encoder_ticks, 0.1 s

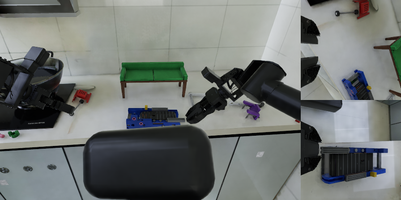R joints -96 -59 87 -87 -47 25 69, 530 -194 60, 5 68 -73, 100 -8 0, 0. L joints -130 73 -95 -105 123 73 18, 483 272 174, 55 -32 -77, -50 -86 0, 25. Camera -67 20 562, 83 -7 -55, -8 -100 0
958,1378,3041,1061,1512,2336,2829,0,574,2873,966,855,3445,2883,2249,25

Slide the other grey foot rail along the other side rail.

956,1376,3039,1062,1510,2331,2829,0,574,2873,966,855,3445,2883,2249,26
